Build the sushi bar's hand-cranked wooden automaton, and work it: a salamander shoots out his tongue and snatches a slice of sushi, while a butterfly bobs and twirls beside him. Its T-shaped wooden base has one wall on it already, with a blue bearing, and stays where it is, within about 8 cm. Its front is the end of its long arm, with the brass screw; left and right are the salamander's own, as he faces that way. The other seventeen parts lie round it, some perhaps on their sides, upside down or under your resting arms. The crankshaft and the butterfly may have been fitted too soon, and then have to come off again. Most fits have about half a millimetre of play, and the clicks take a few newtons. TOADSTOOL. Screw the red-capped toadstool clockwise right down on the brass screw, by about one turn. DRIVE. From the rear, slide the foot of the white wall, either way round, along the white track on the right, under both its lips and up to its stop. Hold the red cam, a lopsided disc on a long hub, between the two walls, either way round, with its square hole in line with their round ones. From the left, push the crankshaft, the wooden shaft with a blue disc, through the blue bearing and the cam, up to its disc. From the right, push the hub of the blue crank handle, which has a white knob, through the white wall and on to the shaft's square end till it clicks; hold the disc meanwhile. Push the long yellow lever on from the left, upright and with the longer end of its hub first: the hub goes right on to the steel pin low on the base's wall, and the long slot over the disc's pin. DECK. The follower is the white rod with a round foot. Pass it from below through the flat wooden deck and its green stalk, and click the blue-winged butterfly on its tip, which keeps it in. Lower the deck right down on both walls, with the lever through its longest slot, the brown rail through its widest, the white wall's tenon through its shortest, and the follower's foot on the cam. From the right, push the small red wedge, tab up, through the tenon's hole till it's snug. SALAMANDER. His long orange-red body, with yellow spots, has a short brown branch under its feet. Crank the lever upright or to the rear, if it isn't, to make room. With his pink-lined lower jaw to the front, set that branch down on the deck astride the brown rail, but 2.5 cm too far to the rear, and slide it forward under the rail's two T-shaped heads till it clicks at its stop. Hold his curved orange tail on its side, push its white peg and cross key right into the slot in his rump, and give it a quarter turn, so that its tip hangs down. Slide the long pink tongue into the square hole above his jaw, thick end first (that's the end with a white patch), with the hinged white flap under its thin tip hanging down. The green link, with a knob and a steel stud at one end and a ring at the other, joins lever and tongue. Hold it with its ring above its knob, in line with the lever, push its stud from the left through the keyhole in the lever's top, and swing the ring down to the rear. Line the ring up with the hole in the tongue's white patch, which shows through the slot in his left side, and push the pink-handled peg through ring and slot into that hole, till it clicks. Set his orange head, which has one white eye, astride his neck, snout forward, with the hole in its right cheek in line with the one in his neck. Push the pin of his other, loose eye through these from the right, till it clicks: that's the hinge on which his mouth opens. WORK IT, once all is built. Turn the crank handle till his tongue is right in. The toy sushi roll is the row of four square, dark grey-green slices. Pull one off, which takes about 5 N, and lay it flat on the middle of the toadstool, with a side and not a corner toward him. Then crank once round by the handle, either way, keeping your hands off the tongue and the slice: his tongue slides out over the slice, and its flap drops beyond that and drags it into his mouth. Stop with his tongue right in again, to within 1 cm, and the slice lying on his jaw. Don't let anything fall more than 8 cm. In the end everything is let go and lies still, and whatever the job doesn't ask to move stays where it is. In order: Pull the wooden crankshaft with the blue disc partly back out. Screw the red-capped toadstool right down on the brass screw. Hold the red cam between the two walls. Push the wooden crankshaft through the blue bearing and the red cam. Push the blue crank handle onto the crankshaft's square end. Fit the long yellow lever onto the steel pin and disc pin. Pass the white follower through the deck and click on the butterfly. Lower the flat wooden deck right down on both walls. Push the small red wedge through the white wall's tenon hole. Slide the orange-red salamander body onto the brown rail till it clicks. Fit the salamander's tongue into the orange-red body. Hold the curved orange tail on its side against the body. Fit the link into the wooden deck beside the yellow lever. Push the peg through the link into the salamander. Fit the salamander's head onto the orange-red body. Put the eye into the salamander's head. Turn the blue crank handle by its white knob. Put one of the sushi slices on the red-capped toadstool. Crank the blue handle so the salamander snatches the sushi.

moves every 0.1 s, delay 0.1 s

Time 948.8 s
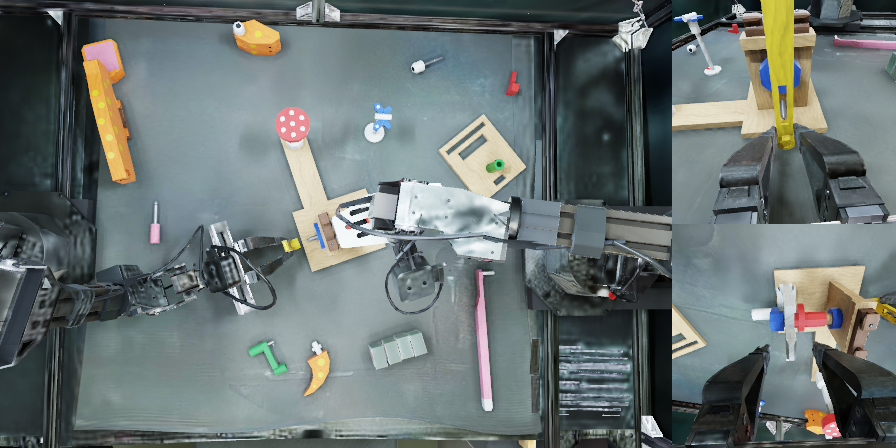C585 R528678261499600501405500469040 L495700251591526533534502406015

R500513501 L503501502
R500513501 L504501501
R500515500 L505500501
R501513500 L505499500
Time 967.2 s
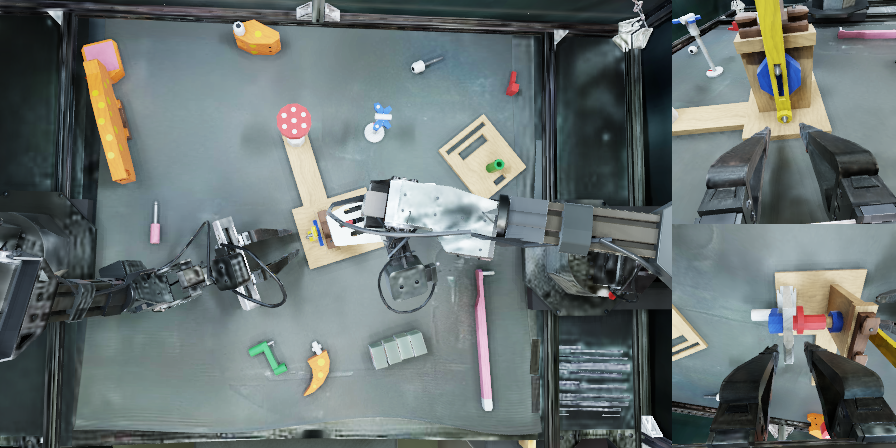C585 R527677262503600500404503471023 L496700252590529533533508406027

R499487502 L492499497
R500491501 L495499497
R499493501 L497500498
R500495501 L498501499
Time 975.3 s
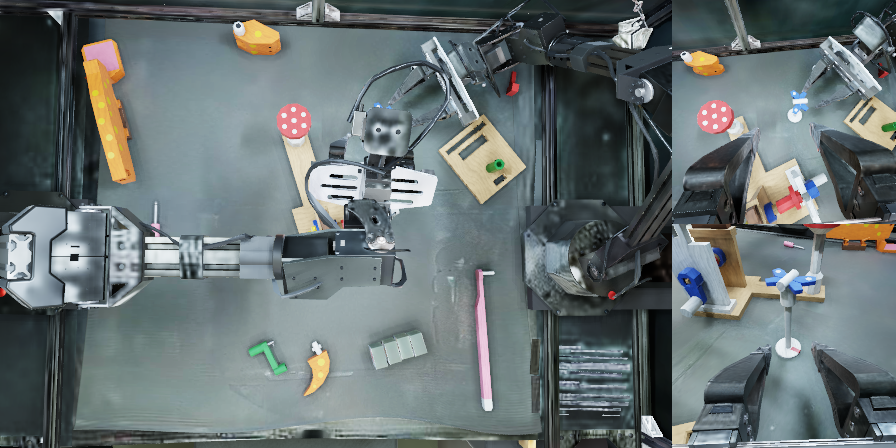C585 R539697306416528453451501587038 L523662287505570571600500494049

L516513512502500497500
L517515511501501497500
L516510512501500497500
L512501512501500496500
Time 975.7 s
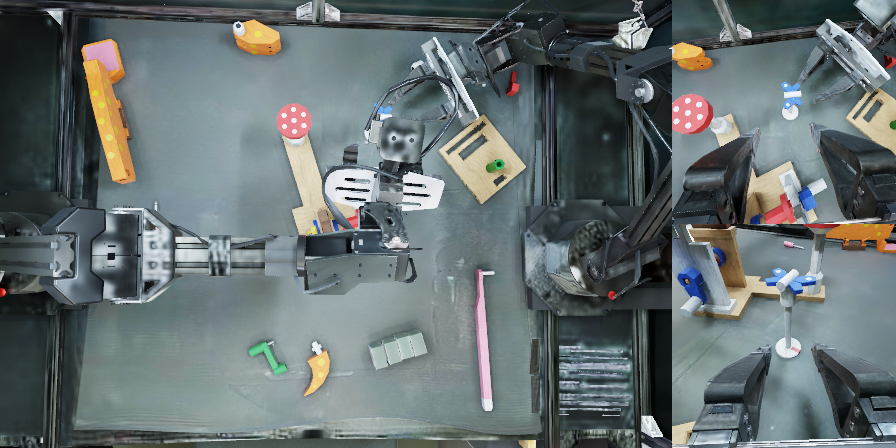C585 R539697306416528453451501587038 L527671288504570571600502493049

L508497514501500496500
L506496516502500496500
L506496515502500496500
L505496515502499496500
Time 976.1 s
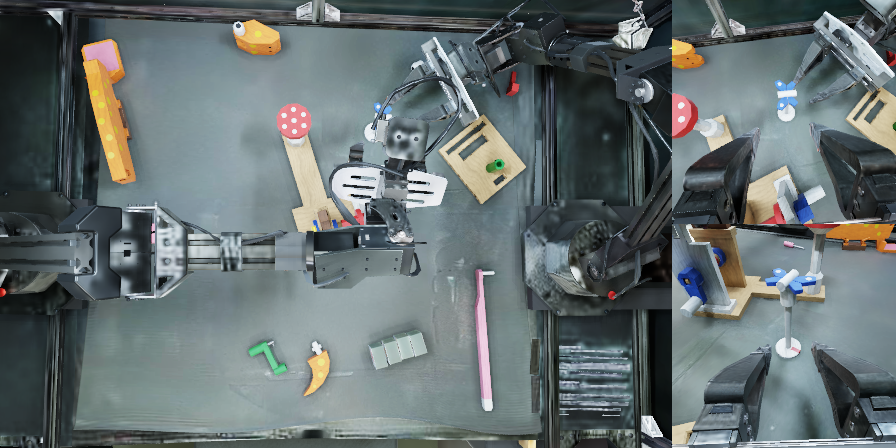C585 R539697306416528453451501587038 L529675289504570571600502492049

L504495515501499496500
L504495515501500497500
L504494515501500497500
L504495515501500497500
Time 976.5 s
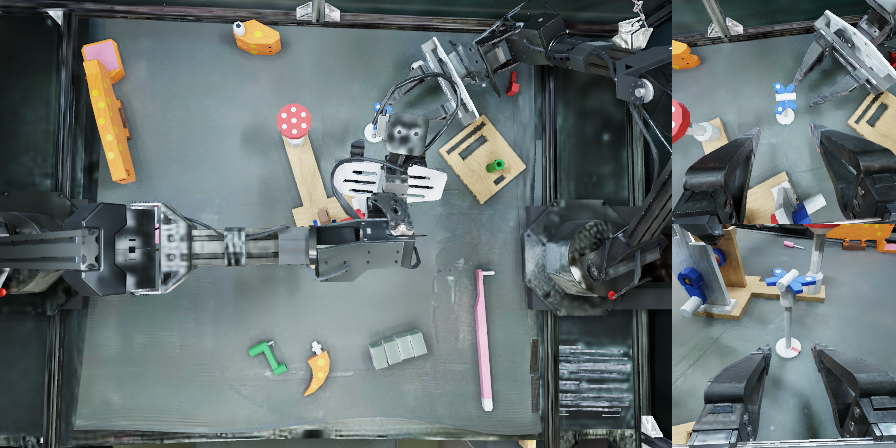C585 R539697306416528453451501587038 L529678291504570571600502493049

L504493512501500496500
L503490510502500496500
L502488509502500497500
L502486509502500497500
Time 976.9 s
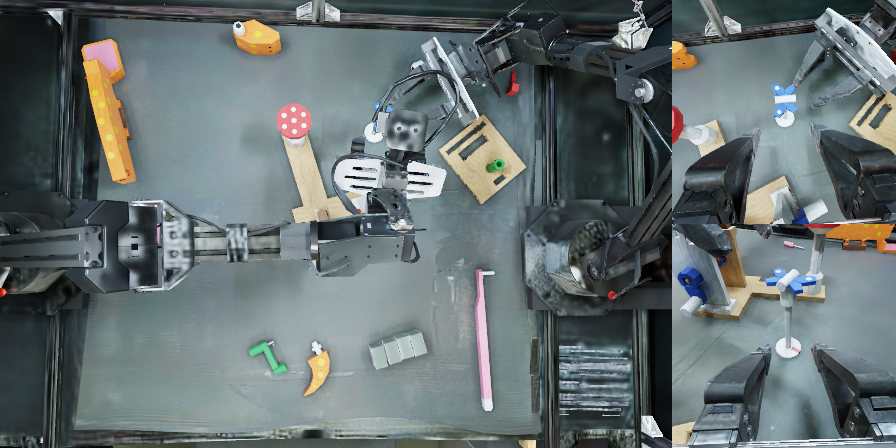C585 R539697306416528453451501587038 L529679292504570571600501492049

L503486508502500497500
L503486508502500496500
L503487507501500497500
L502488505
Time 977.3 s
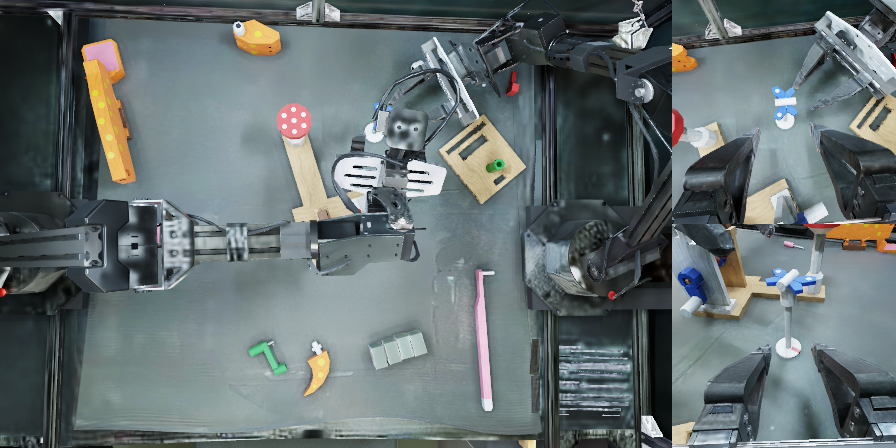C585 R539697306416528453451501587038 L530678294505569572600501492049

L502490502
L501493501
L501494500
L500495500
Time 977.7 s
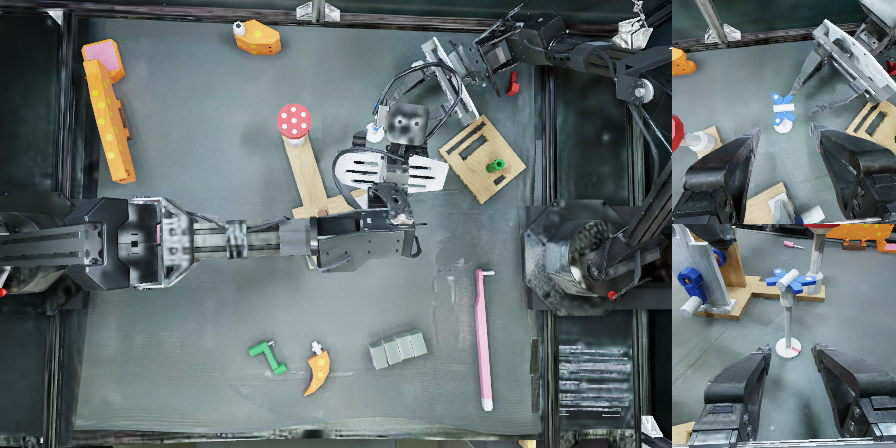C585 R539697306416528453451501587038 L530677294506569572600500493049

L500495499
L500497500
hold
hold
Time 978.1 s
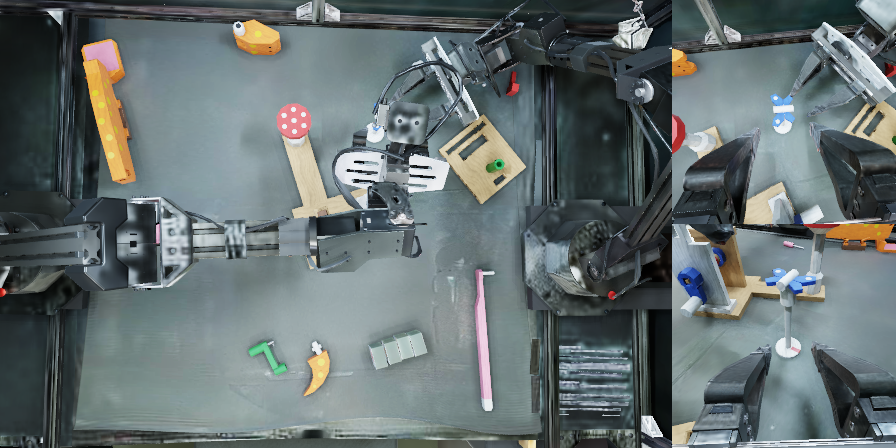C585 R539697306416528453451501587038 L530676295506569572600499493049

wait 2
R495503497500500500494 L500505504499500501500
R490504494499500500494 L500509508
R487506491 L500514512498499502500
R485506489 L501518514498498503500
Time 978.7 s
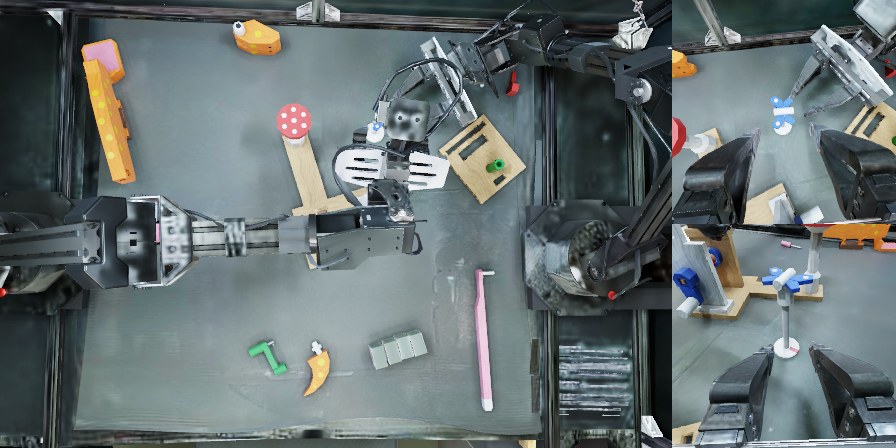C585 R537698306416528454452502588032 L530675296506569572600499493049

R488504491 L500519510498498503500
R490503492 L500520508499499503500
R491503492 L501520505
R490504492 L500521506
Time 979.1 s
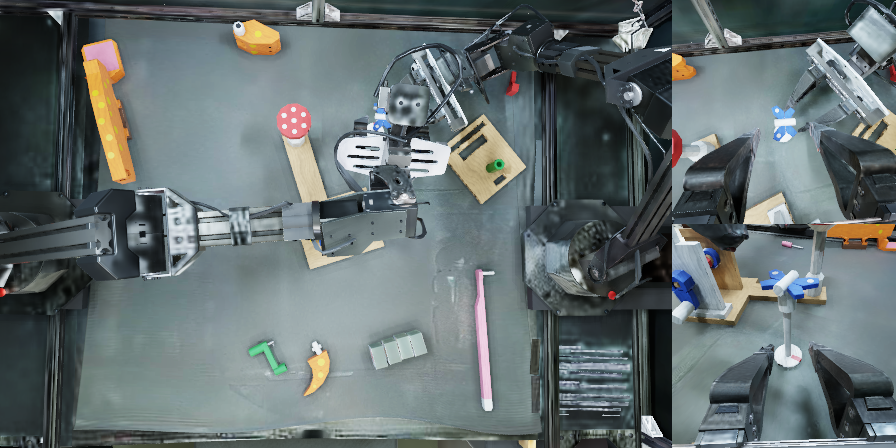C585 R534699304416528454452502588032 L531677300505570571600499494049

R491503494 L500519506
R492503493 L499520506
R491502494 L499521507499500503500
R490502493 L499523507499500503500
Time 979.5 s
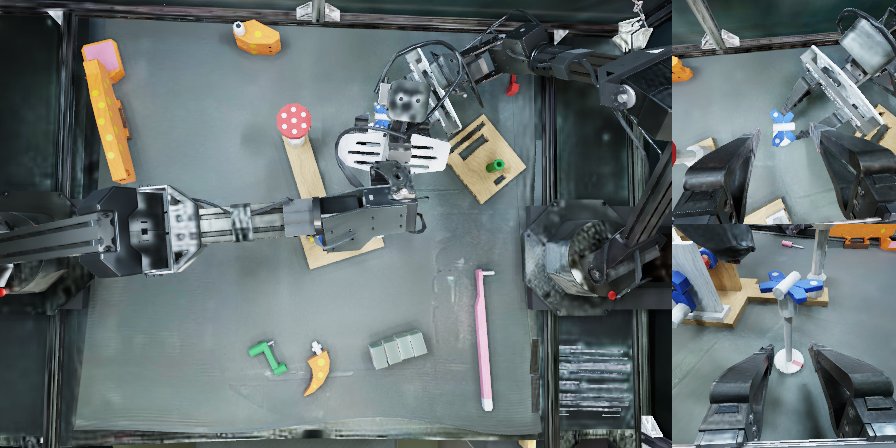C585 R532699303416528454452502588032 L531678301506570571600498494049

R493502494 L498522506499499504500
R495501495 L498519502500500504500
R497501497 L499517501
R497501496 L499515500
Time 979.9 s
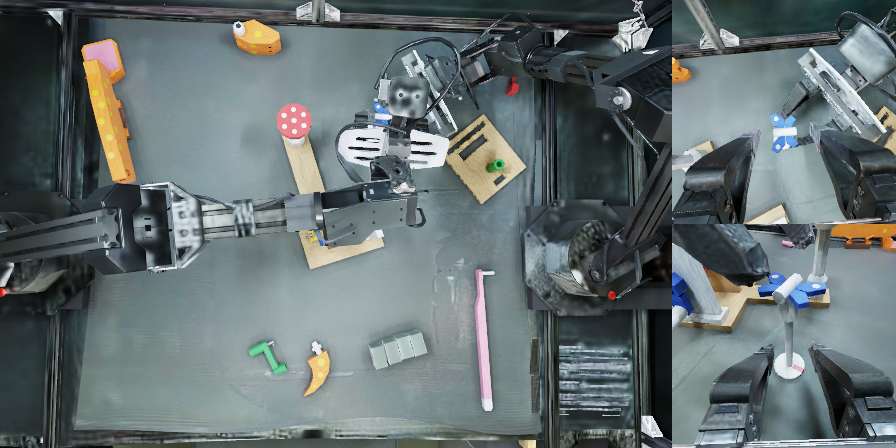C585 R531700302416528454452502588032 L531680303505570571600499494049

R497500497 L498515499
R497501496 L498515499
R498501497 L499513500
R499501499 L499509500
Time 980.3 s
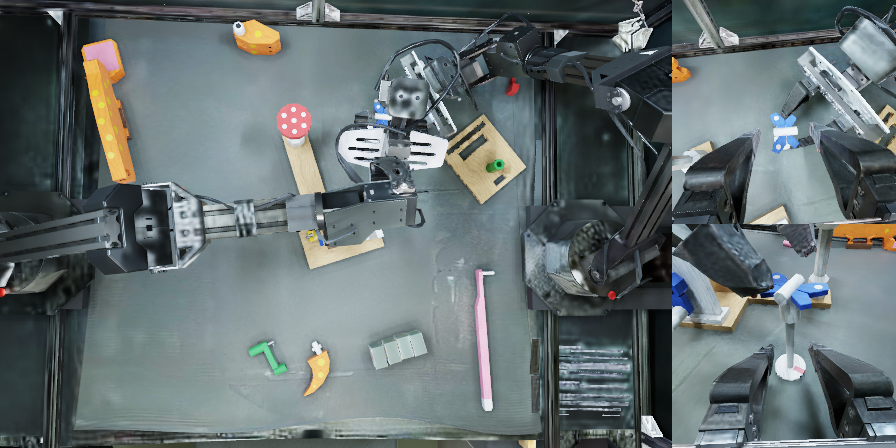C585 R530700301416528453452502587032 L531683303504570571600501494049

R500500499 L499505500
hold
hold
hold
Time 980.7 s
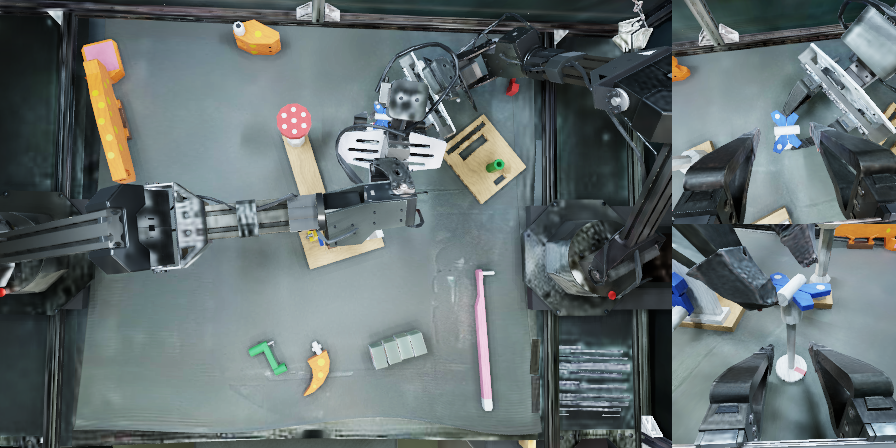C585 R530700301416528453452502587032 L531684303503570571600502494049

hold
R500499500500499500468 L500502500500500500489
R500500500500499500468 L501503499499500500489
R500500500500500500483 L501503500499500500493
R499499501500500500495 L501503499
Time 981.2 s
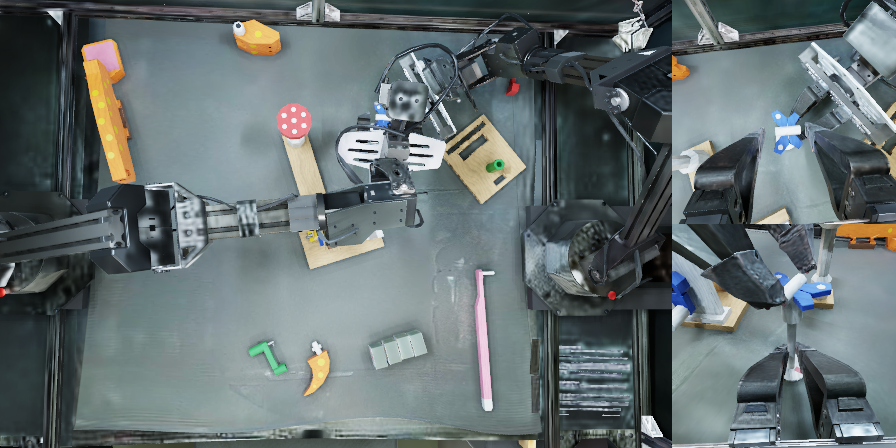C585 R530700301417528452451502587006 L530685303503571571600503494038

R499499501500500500495
R499499501500500500495
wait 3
L500498501
L501498500500500500462
L501498500501500500462
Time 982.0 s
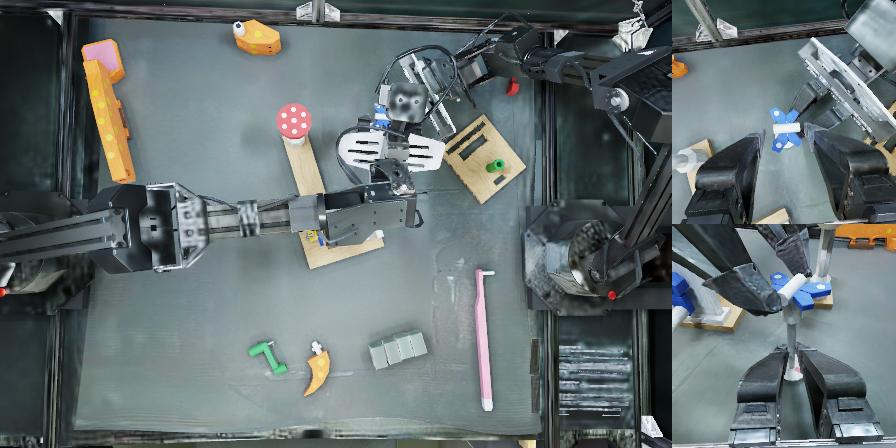C585 R530700301417528452451502587006 L531685302503571570600502494025

L501498500501500500476
L501498501501500500476
L501498501500500499476
hold
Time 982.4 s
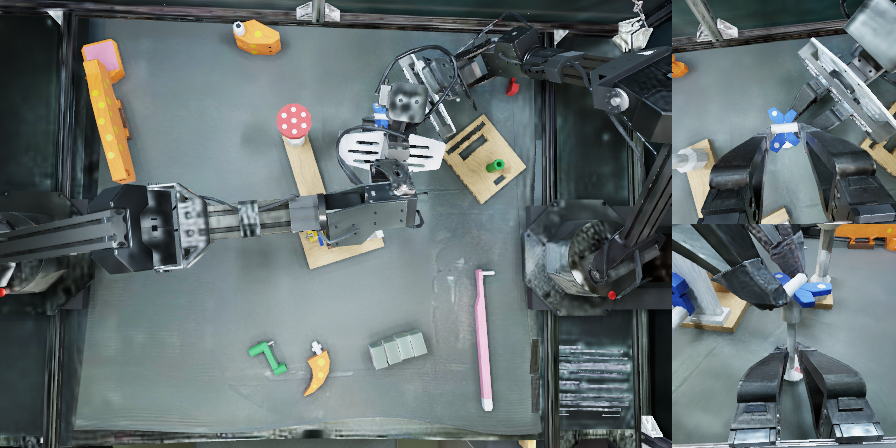C585 R530700301417528452451502587006 L531685302503571570600502494025

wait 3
R500500500 L500496501501500500490
R500501500 L500492502
R501503499500500499495 L500489503502500500490
R502506498500499498495 L500487503
R503507498 L500488503
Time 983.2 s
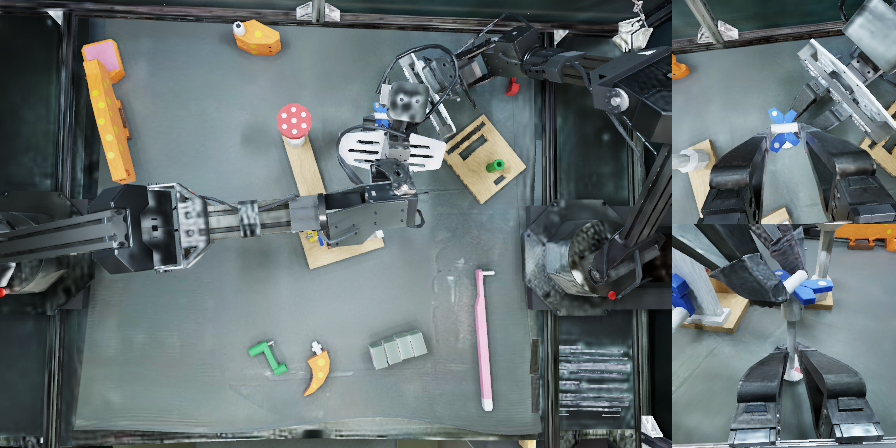C585 R530700301417528452451502587006 L531684303503571571600503494025

R503509497501498497495 L500489503
R503509496501498497495 L500488503
R504509496500498497495 L500489503
R504509495500498497495 L499490503
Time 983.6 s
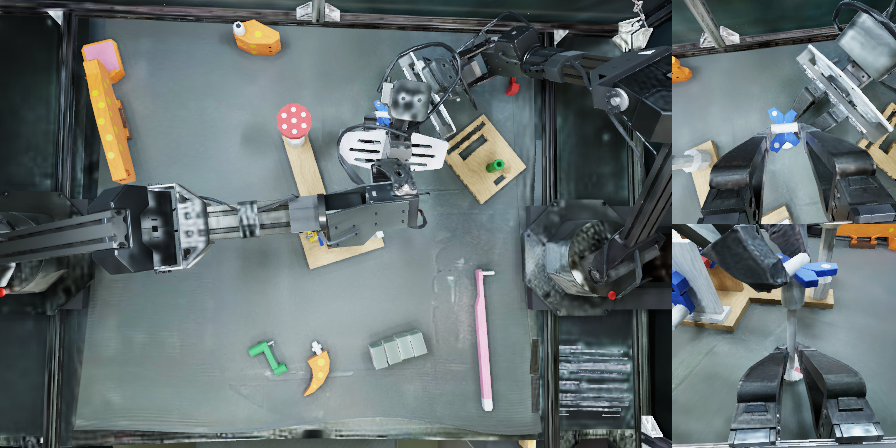C585 R530700301417528452450502587006 L531681303503570572600502493025

R503508496500499497495 L499492502
R504509496 L499491500
R504509496500499497495 L499491501
R504509496 L499493500
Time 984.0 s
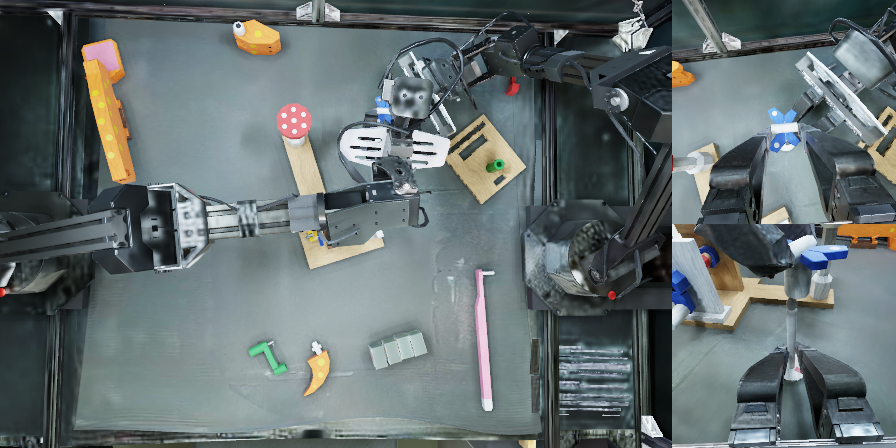C585 R530700301417529452450502587006 L531680303503569572600502494025

R504509496 L499492500
R504509496500499497495 L499490498
R504509496500499497495 L500489497498500500490
R504509496500499497495 L500490497
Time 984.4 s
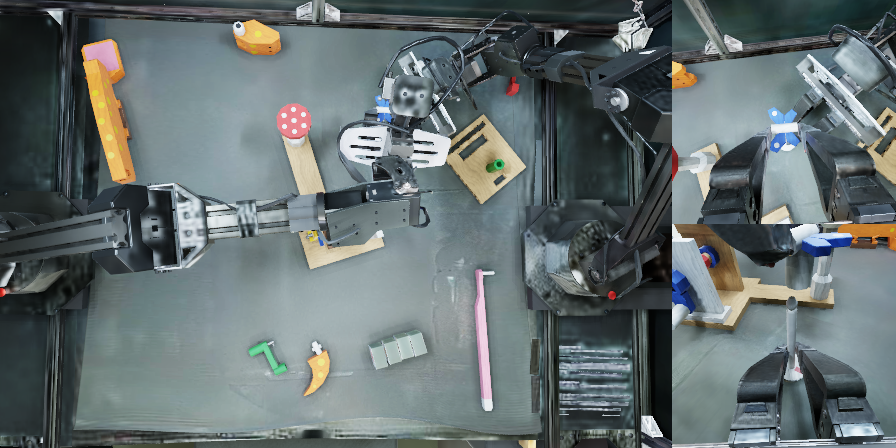C585 R530700301417529452450502587006 L531677303503570572600502494025

R501504498499500499495 L500493497
R498499501498502501495 L499494498
R499499501 L499497498
hold
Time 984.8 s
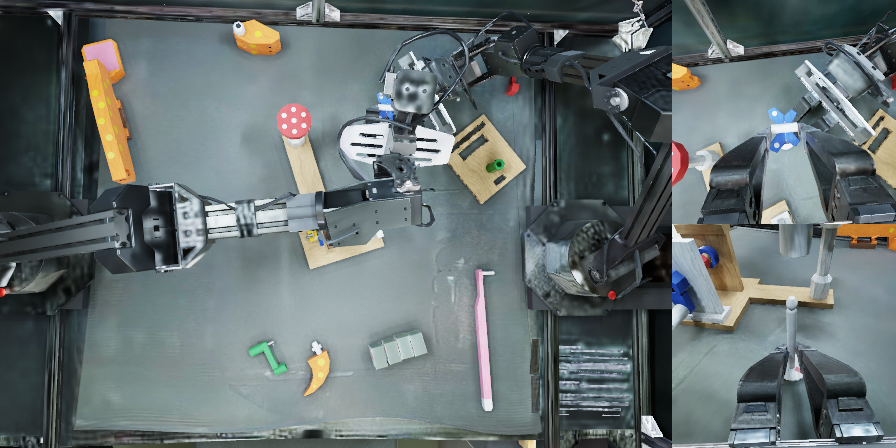C585 R530700301417528452451502587006 L531674303503570571600502494025

L500502499
L500502499
L500503499
L500502499
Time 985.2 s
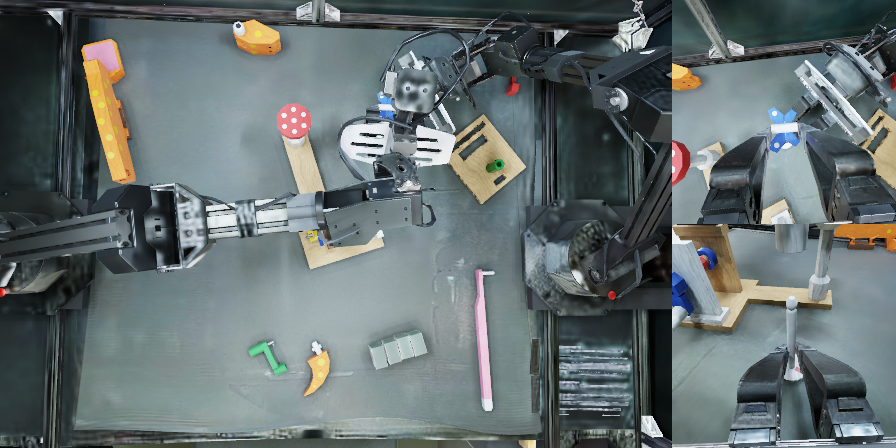C585 R530700302417528452451502587006 L531674302503570571600502494025

hold
hold
hold
hold
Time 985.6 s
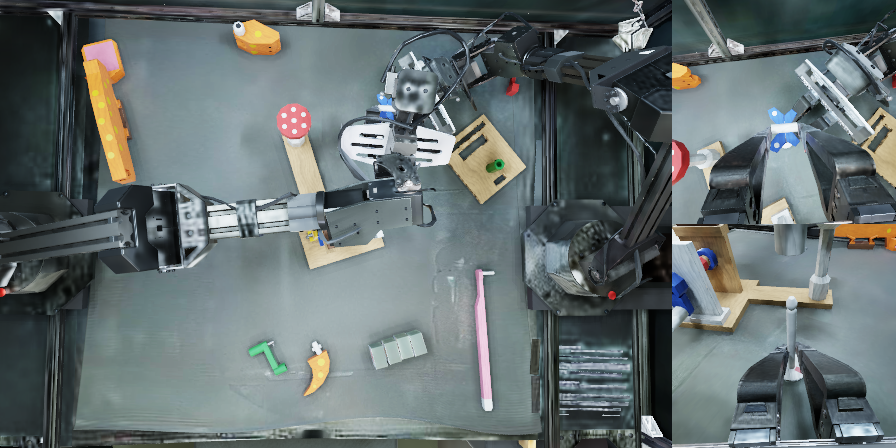C585 R530700301417528452451503587006 L531674302503571571600502493025

hold
R500500499500500500531
R500500500501500500531
R499500500501500500522
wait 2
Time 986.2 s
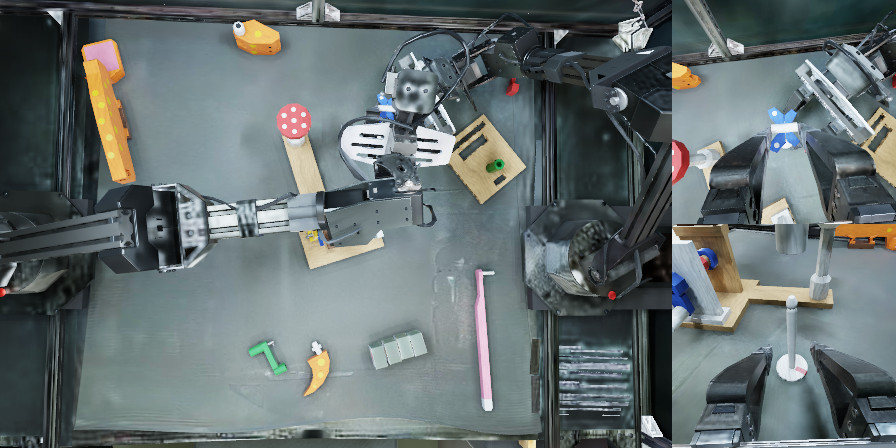C585 R530700301416528453451503587036 L531674302503571571600502493025

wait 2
R506497504
R512494507
R516493510
R517492512
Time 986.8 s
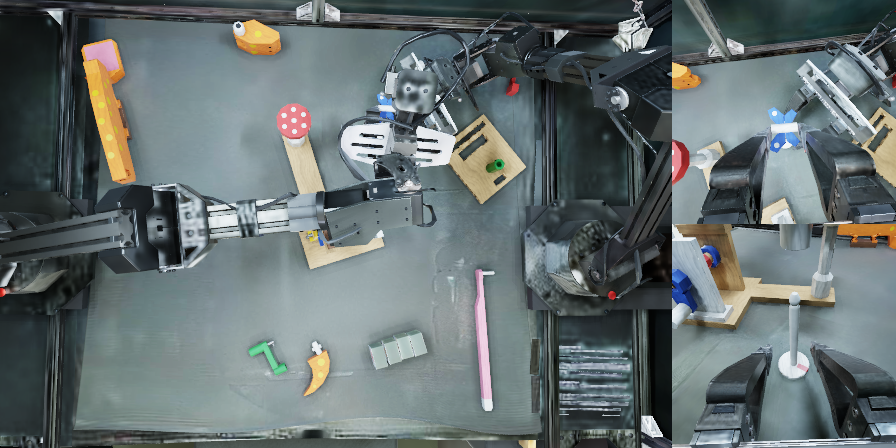C585 R533700302417528452450503587036 L531674302503571571600502493025

R515491512
R509492508
R508492508
R507493507
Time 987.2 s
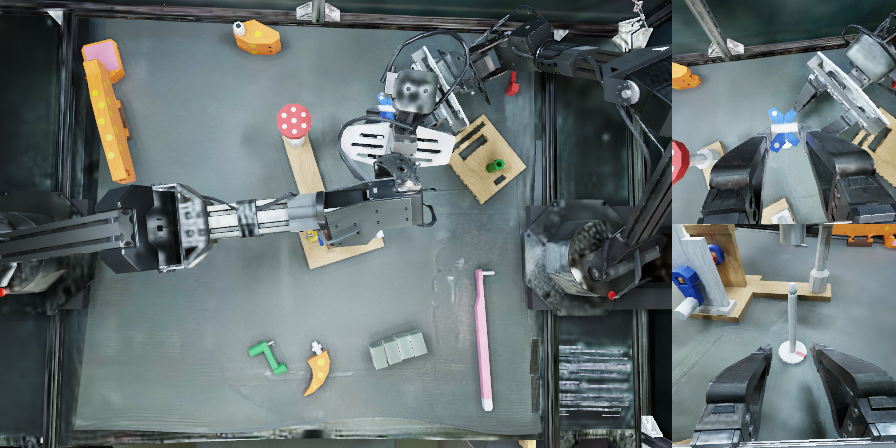C585 R536700303417528452450503587036 L531674302503571571600502493025

R508492509
R509491509
R509491510
R507492509
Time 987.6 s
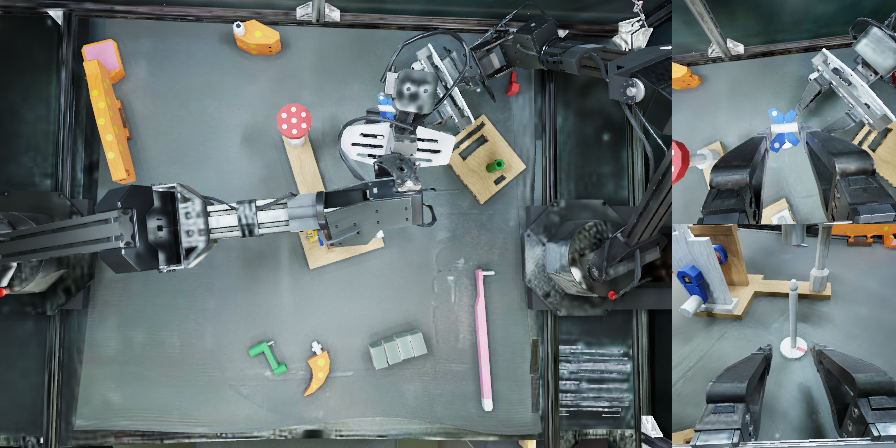C585 R538699305417528452450503587036 L531674302503571571600502493025

R504493508
R502494506
R501494507
R501494507
